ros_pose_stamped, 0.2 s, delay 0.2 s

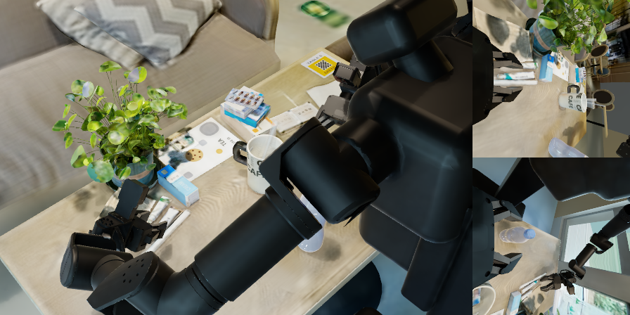R 208 -52 242, -26 81 -53, 96 29 -3, 71. L 428 264 71, 26 -77 -58, -96 -26 -9, 42. Camera -334 710 1164, 51 -47 -71, -68 -73 0
right_pose: {position: {x: 0.2082, y: -0.0518, z: 0.2425}, orientation: {x: -0.528, y: -0.698, z: -0.277, w: 0.396}}
right_gripper: {position: 0.0709}
left_pose: {position: {x: 0.4284, y: 0.2636, z: 0.0715}, orientation: {x: 0.695, y: -0.556, z: 0.384, w: 0.245}}
left_gripper: {position: 0.0424}

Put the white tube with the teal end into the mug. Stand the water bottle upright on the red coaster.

right_pose: {position: {x: 0.1956, y: -0.0416, z: 0.2366}, orientation: {x: -0.496, y: -0.713, z: -0.275, w: 0.413}}
right_gripper: {position: 0.0702}
left_pose: {position: {x: 0.4301, y: 0.2743, z: 0.0654}, orientation: {x: 0.707, y: -0.525, z: 0.394, w: 0.264}}
left_gripper: {position: 0.0438}
